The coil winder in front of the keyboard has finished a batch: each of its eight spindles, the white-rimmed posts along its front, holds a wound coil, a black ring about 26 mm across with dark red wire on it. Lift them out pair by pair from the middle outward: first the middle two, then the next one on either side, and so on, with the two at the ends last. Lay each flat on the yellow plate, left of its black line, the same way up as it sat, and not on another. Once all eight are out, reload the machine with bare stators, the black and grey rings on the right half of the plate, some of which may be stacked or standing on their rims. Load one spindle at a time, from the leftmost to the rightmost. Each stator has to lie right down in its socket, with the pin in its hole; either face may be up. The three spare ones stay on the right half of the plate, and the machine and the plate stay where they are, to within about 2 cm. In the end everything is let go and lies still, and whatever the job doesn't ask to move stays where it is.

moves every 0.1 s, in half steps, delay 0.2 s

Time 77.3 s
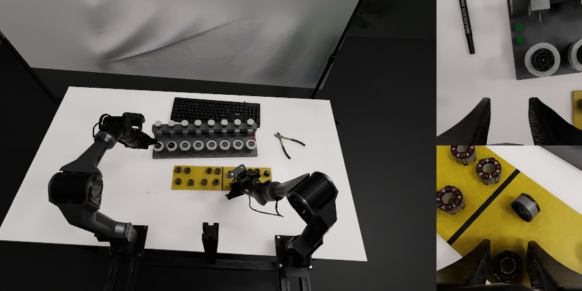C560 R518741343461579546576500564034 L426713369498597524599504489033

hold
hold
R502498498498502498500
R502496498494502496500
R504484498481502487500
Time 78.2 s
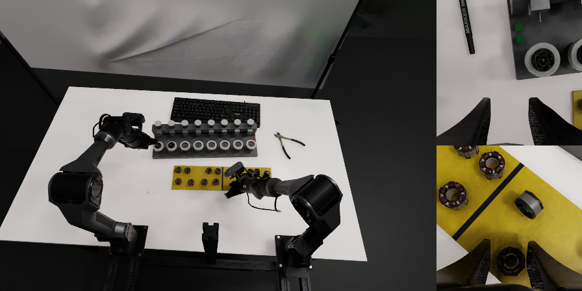C560 R517738342468588534576502565034 L426713369498597524599504489033

R512476493477502482500
R508486495485502491500
R506492498492502495500
R504496500
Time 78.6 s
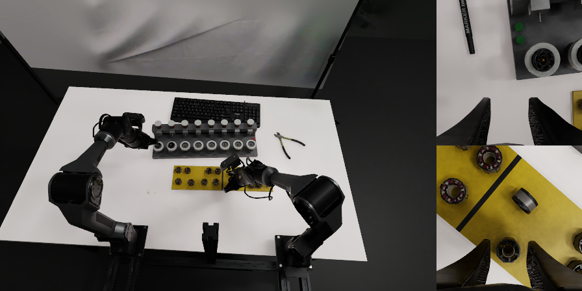C560 R519734341479595522576502565034 L426713369498597524599504489033

R502498502
hold
R502498504
hold
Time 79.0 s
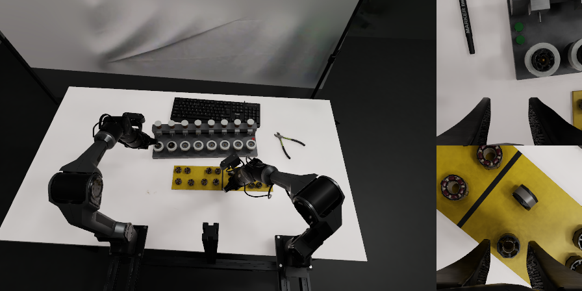C560 R519734341480596521576502565034 L426713369498597524599504489033

hold
hold
hold
hold
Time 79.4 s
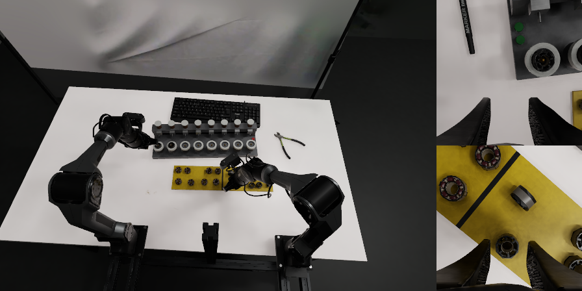C560 R519733341481596520577502564034 L426713369498597524599504489033

R498506498498488500506
R496514496498478502506
R496518494500468506500
R494518496507466512500
R496524498507476510500
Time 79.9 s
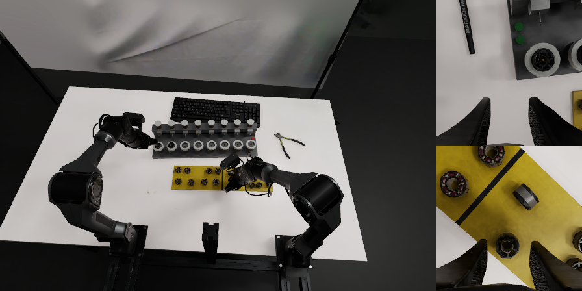C560 R519735341478596517571504570039 L426713369498597524599504489033

R498528500506488506500
R498534502
R500538502
R502528502
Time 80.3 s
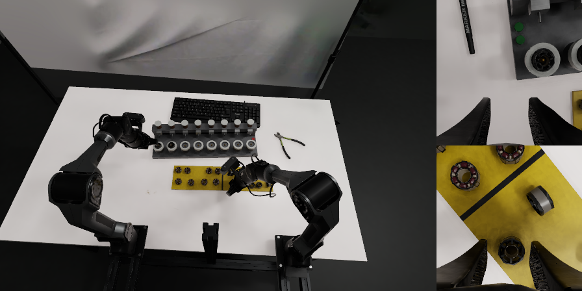C560 R518739340473595516563505577039 L426713369498597524599504489033

R504514502
R504504502
hold
hold
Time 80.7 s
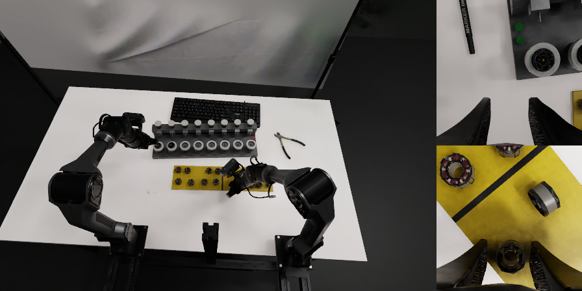C560 R519742340472595516563505577039 L426713369498597524599504489033

R502500500
R500500500500500500473
R500498502500500500473
R500496502500500500486
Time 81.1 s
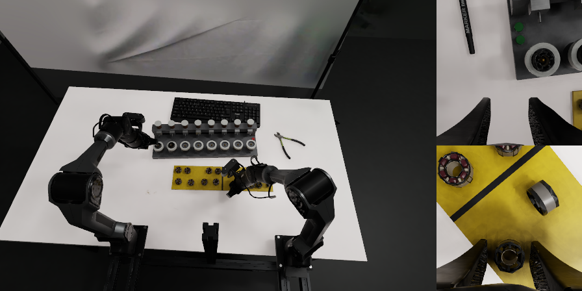C560 R519743340472595517563505577026 L426713369498597524599504489033

R500494500500500500488
R500468500500500500488
R498442500500500500488
R485426509
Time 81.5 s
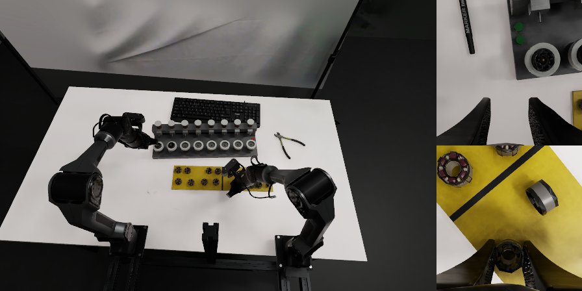C560 R519742340472595517563505577025 L426713369498597524599504489033

R471422520502500500490
R454438533504500500490
R443454540
R435464545502500500490
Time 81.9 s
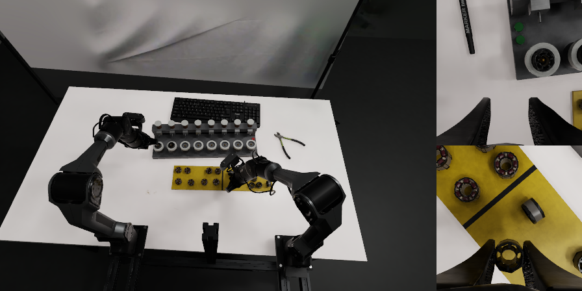C560 R515731344471594518564505577025 L426713369498597524599504489033

R454480529
R454482529500502498490
R448480534
R437474543502502498490
